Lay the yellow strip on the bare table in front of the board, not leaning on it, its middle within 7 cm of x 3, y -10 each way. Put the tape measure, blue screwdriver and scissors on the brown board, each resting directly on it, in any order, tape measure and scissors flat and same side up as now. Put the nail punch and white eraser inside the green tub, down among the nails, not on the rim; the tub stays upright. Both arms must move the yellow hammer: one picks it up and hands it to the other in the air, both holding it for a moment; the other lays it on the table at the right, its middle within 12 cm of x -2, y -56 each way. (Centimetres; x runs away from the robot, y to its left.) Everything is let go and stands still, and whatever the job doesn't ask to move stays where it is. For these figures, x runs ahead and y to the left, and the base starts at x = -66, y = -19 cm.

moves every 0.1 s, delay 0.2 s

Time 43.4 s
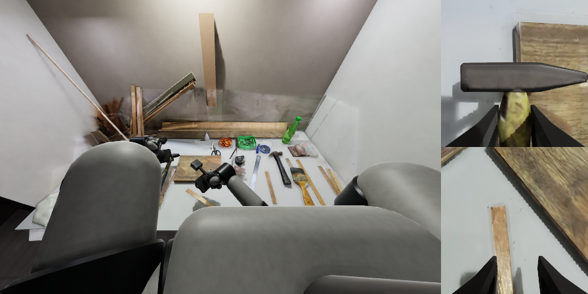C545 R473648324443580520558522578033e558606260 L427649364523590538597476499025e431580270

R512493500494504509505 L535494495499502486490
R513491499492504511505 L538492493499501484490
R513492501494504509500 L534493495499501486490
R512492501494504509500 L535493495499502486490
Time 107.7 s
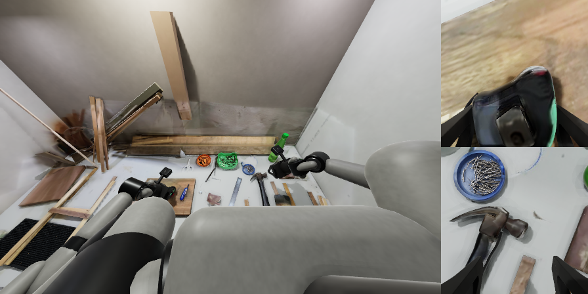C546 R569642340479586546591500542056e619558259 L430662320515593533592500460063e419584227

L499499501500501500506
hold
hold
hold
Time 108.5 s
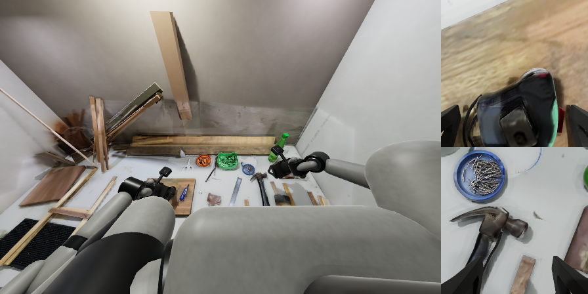C546 R569642340479586546591500542056e619558259 L429661321515593534591500459088e419584227

L500483499
L500467499
L514464506500500502492
L531475509498501502492
L539488512499500498481
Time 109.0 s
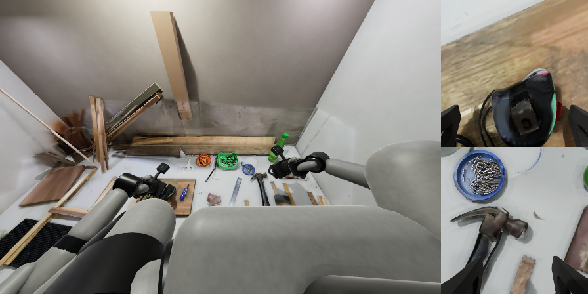C546 R569642340479586546591500542056e619558259 L429653322513593535591503459087e419583227

L532491521503499497486
L530498519503498496493
L530500517503498496487
L530499518503499497487e507507518
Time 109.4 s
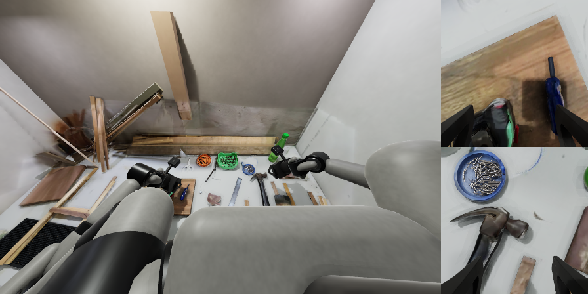C546 R569642340479586546591500542056e619558259 L444650326516593534591499458065e420586233

L529499519503499497493e506505520
L530498519503500497487
L531498520503501498487
L532498519503502499493
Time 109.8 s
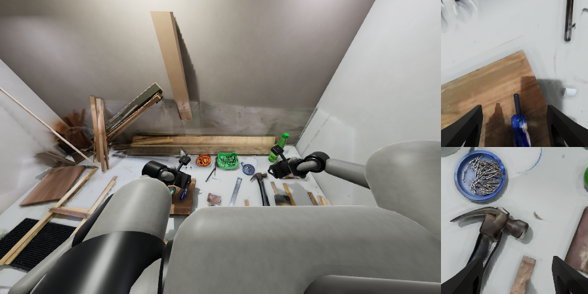C546 R569642340479586546591500542056e619558259 L456652331521591535591496458049e423590240

L529498521503501500488
L530499521503502501487
L531500520503502500492
L524504519503501502493
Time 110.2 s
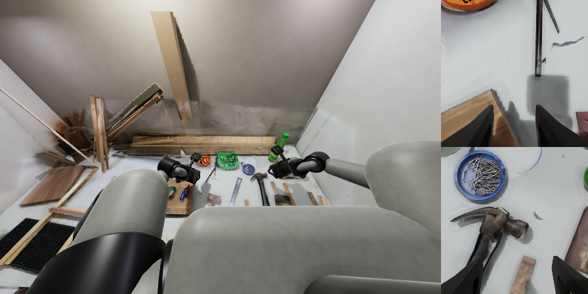C546 R569642340479586546591500542056e619558259 L469653338524590537589495455029e428594248

L516508517502500504493
L513509515501500503500
L511506513502499502500
L508503512502499502500
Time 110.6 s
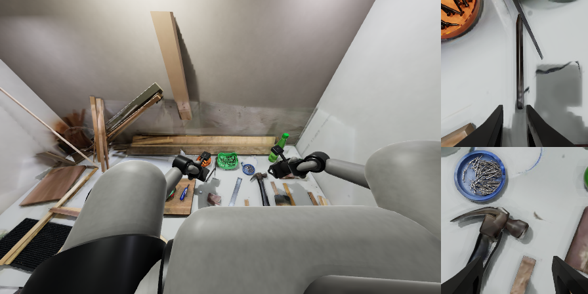C546 R569642340479586546591500542056e619558259 L478658343523590536588497452018e434596255

L507502508
L504502507
L502502507e509504501
L503504505e509505501
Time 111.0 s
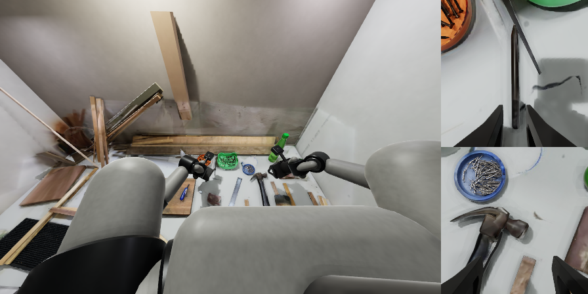C546 R569642340479586546591500542056e619558259 L481660346521590537588499452018e438598258

L506505503
L503508501
L503504502
L504500501
